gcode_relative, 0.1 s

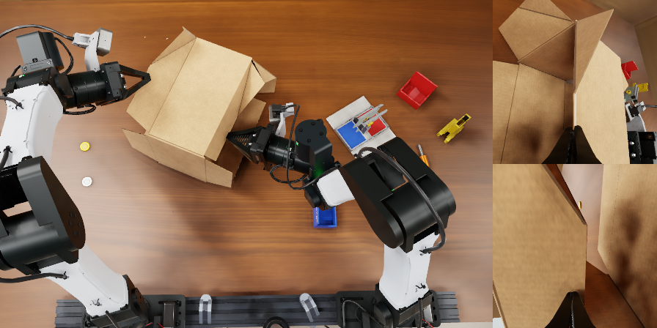R 347 52 95, 39 90 -21, -10 -18 -98, 0. L 440 223 182, 43 -78 -46, -25 -60 76, 3. Camera 32 32 908, 30 -1 -95, -2 -100 0

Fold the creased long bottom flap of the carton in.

T1 G91 G1 X-2.0 Y-0.7 Z2.1 A-0.2 B-0.5 C-0.2 S0.0
T2 G91 G1 X-0.4 Y0.0 Z0.0 A0.0 B0.0 C0.0 S0.0
